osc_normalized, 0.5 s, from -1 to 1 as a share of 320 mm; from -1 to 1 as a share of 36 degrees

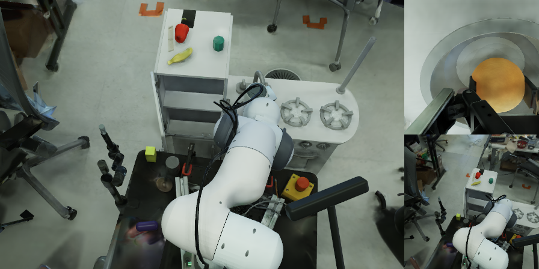R 701 -55 -385, 29 -2 -96, 8 100 0, 54. Camera -190 7 1106, 45 8 -89, 17 -98 0

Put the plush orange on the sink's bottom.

[0.001, 0.000, 0.000, 0.000, -0.005, 0.000, 0.69]
